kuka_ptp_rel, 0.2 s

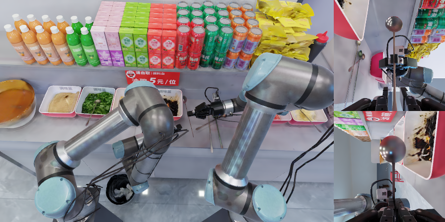R joints 70 -56 114 -74 -31 103, 444 -125 171, -17 98 -14, 3 -14 -99, 5. L joints 28 -23 132 -286 -93 91, 359 -68 168, 42 -91 -4, 1 -4 100, 23. Camera -132 1 1052, 56 -1 -83, 2 -100 3

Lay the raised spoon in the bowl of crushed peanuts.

R: GRIP(0.4)
L: PTP_REL {A1 -0.45, A2 0.19, A3 -0.40, A4 -0.28, A5 0.44, A6 -0.47}
L: GRIP(23.0)
